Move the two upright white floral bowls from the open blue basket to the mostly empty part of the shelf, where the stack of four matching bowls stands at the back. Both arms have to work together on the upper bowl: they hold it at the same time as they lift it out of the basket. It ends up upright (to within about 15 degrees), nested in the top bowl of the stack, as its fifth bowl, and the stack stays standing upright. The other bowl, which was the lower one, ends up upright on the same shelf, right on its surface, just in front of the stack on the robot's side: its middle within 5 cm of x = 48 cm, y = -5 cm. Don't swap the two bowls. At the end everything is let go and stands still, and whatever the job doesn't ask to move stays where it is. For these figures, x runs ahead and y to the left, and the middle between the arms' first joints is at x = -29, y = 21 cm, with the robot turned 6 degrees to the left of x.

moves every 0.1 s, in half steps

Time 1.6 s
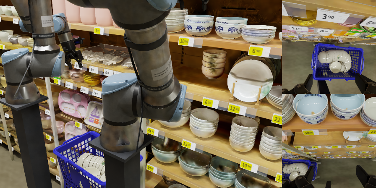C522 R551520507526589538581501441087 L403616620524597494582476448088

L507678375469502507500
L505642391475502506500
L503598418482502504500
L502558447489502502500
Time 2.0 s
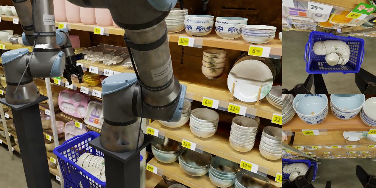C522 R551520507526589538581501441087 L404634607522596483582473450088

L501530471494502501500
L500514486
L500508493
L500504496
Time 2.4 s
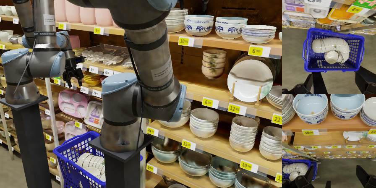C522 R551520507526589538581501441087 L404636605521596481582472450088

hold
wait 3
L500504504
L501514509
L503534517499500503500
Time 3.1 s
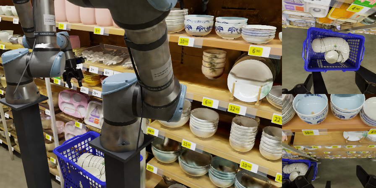C522 R551520507526589538581501441087 L404638605521596481582472450088

L504556526
L507584534499498506500
L509612537497498507500
L511640536497498507500
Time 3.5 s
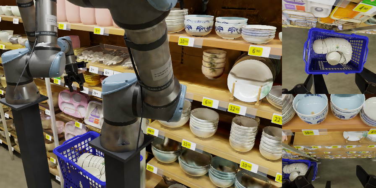C522 R551520507526589538581501441087 L405647608519596480583473450088

L514668529496498509500
L514694519496498509500
L515716502497498511500
L517734482496498512500
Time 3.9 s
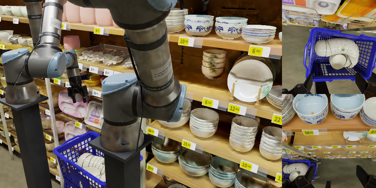C522 R551520507526589538581501441087 L406668611516596479584476451088

L517744459496498512500
L514750432496498512500
L511692439498500508500
L507690420498500508500
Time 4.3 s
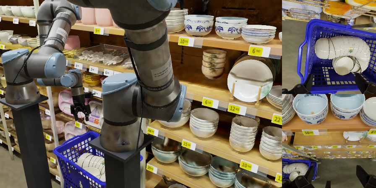C522 R551520507526589538581501441087 L408696605511597477585479452088

L503686404499500510500
L500690382499498510500
L496690366499498510500
L493678356499498510500
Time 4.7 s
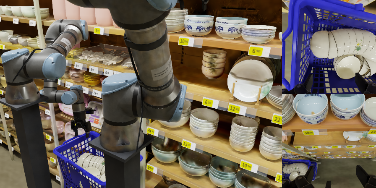C522 R551520507526589538581501441087 L408716594508597477586482452088

L488656356498498508500
L487630366500500507500
L487602388499500506500
L490572416
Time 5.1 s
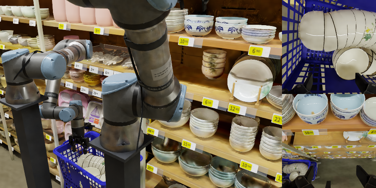C522 R551520507526589538581501441087 L407735576504597476587484453088

L492546446
L495526470
L498514485
L499506494
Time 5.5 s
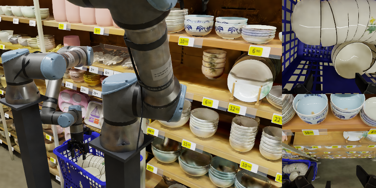C522 R551520507526589538581501441087 L406739571504597476587485452088

L501504497
hold
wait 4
R497510511498498501500
R490540544495494503500
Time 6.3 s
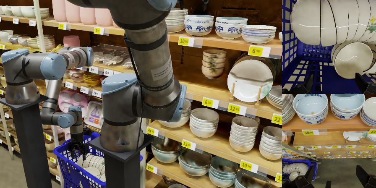C522 R551520507526589538581501441087 L406740571504597476587485453088

R476588590492486505500
R455648639485476510500
R426712676479468511500
R433682646480474510500
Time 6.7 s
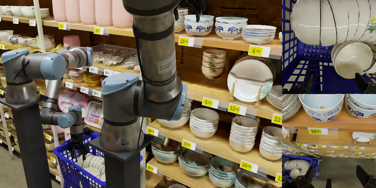C522 R547535522520592535585501448087 L406740571504597476587485453088

R406726651477468512500
R424672604482476509500
R392720607478470509500
R415670575484476508500
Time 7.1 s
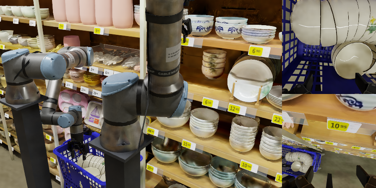C522 R536559537513595529591500458087 L406740571504597476587485453088

R383724573478470509500
R408674548483476506500
R377722537476470508500
R356754512472464508500
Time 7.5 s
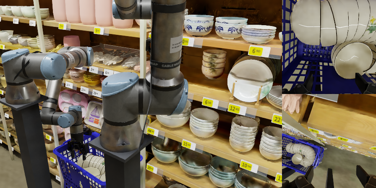C522 R524583545507597522595500468087 L406740571504597476587485453088

R379710502475470506500
R370726477473468505500
R375720451473468505500
R380712433474468504500
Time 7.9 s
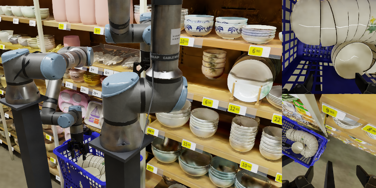C522 R508610543502599511598500482087 L406740571504597476587485453088

R397686425476472503500
R423642433480478503500
R450592451487484501500
R471554469491490501500
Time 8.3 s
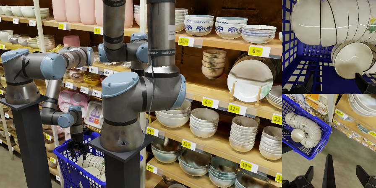C522 R498629536500600503600500491087 L406740571504597476587485453088

R485528483496496500500
R492514491
R495506496
R498504497
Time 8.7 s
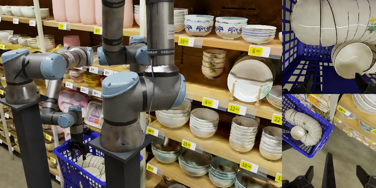C522 R496631534500600502600500493087 L406740571504597476587485453088

hold
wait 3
R497502507
R489510521503498501500
R475522544
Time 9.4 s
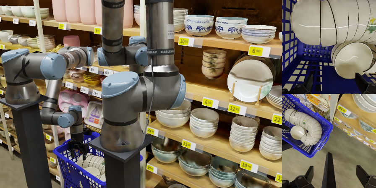C522 R496632534500600501600500493087 L406740571504597476587485453088

R457538571507498503500
R437560596508496505500
R418586617509496506500
R398614632510496508500
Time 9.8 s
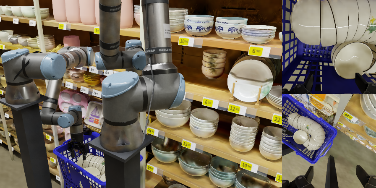C522 R489639545498600504600502494087 L406740571504597476587485453088

R382642640511496510500
R369672638512494511500
R396640605510496508500
R391660594511496510500
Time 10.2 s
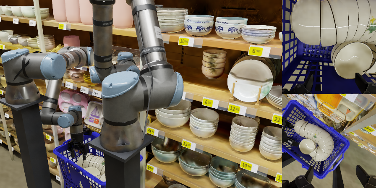C522 R477654559495600508600506496087 L406740571504597476587485453088

R385682581511494510500
R375716568512494511500
R400678551509494511500
R400696532509494511500
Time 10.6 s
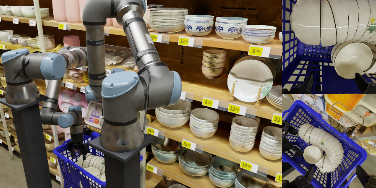C522 R462678569490599512599510499087 L406740571504597476587485453088

R402710514509494511500
R402732495510494513500
R424686488508496509500
R433690471507496512500
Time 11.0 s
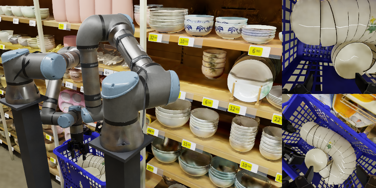C522 R451703570485598516599515502087 L406740571504597476587485453088

R442686456507496512500
R450690442507496512500
R458684432507494512500
R468664430506496510500
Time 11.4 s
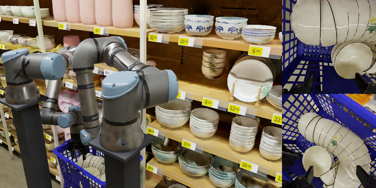C522 R445725564480596518598520504087 L406740571504597476587485453088

R479634436505496508500
R487598449503496505500
R492562468
R496536482
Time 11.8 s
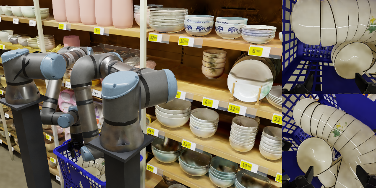C522 R443738557477595519597522506087 L406740571504597476587485453088

R497518492
R498510497
R498504501
hold
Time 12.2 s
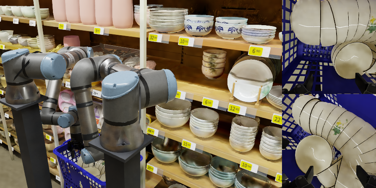C522 R442740556477595519597522506087 L406740571504597476587485453088

hold
hold
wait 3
R498510501500500500460 L501512497501500502460
R495520503500500500460 L502522496501500502460
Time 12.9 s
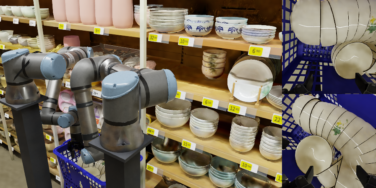C522 R442740556477595519597522506087 L406740571504597476587485453088

R493532507500500500460 L505534492501500502460
R492536505 L506536491
R490540506500500500460 L505542490500500500460
R490542506500502500462 L505542490500500500468
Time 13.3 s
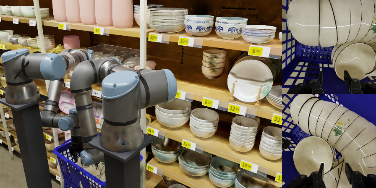C522 R441744557477595519597522506047 L407744570503597476587486453048

R490542506500502500475 L505542490500500500481
R492540505500500500474 L507540489500500500481
R492538505500500500485 L507538489500500500493
R493534504 L505534490
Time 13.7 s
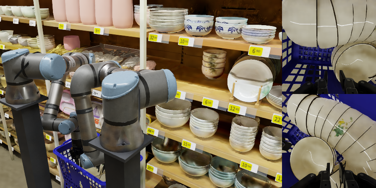C522 R440749558477595520597522506022 L407749568503597476587486453029

R493532504 L505532490
R495528503 L504528491
R495526503 L504526491
R497522502 L503522493
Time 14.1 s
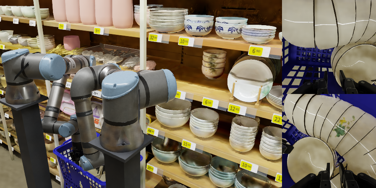C522 R439752559477595520597522506022 L408753567503597476587486453029

R497520502 L503520493
R497518502 L504518495
R496518500 L504516495
R497516499 L504514495
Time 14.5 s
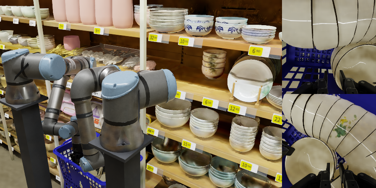C522 R439754559477595520597522506022 L408755567503597476587486453029

R497516499 L502514496
R497514499 L502512496
R498514501 L502512496
R498512501 L502510496
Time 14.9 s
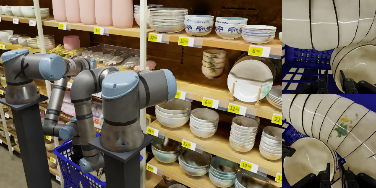C522 R438756560477595520597522506022 L408756567503597476587486453029

R500512500 L502510496
R500510500 L502510496
R499510498 L502508496
R499510498 L502508496
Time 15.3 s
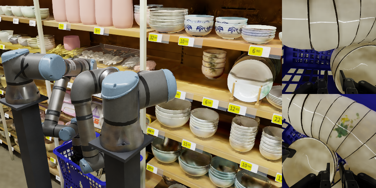C522 R438757560477595520597522506022 L409757566503597476587486453029

R499510498 L502508496
R499510498 L502508496
R500510500 L502508496
R500510500 L501508497
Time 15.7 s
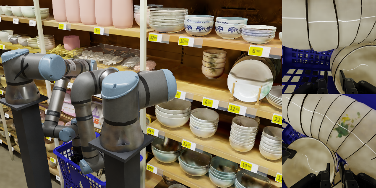C522 R438758560477595520597522506022 L409758566503597476587486453029

R500510500 L501508497
R500508500 L501508497
R499506498 L501506497
R499504498 L502504499
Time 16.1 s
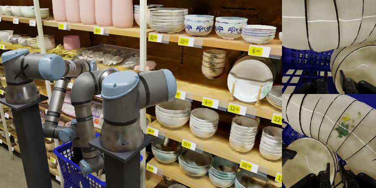C522 R438758560477595520597522506022 L409759566503597476587486453029

R499504498
hold
hold
hold
R502500499500500500478 L500500500500500500472
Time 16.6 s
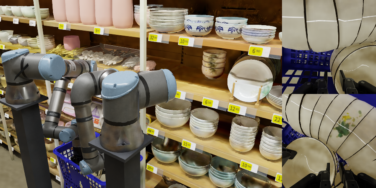C522 R438759560477595520597522506022 L409759566503597476587486453029

R500500500500500500478 L500500500500500500472
R500498500500500500478 L500498500500500500472
hold
R500498500500500500490 L500498500500500500485
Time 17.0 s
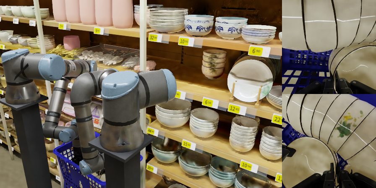C522 R437759560477595520597523506007 L409759565504597476587485453005

R504498500500500500493 L496498500500500500495
R504498500500500500493 L496498500500500500495
R504498500500500500493 L496498500500500500495
R504480502 L495480503
R504460502 L495460503
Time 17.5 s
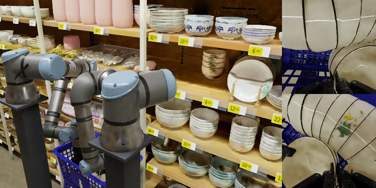C522 R437758560476595520597523506007 L409759565504597476587485453005

R501432506 L494430506
R501408509 L492408510
R505386516 L497386518
R511372521 L503372524
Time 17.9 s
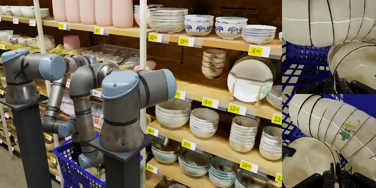C522 R437748561476595520597523506007 L409749566504597476587485453005

R521354534 L512354535
R529340543 L520340544
R536330546 L528328549
R530366538 L522366538
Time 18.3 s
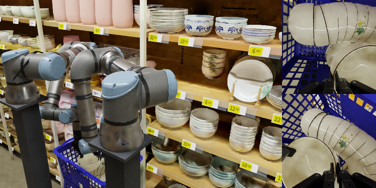C522 R439730566476595520597523506007 L411731571504597476587485453005

R532362536 L523360537
R533356534 L525356536
R534340535 L528340537
R537330536 L528330537
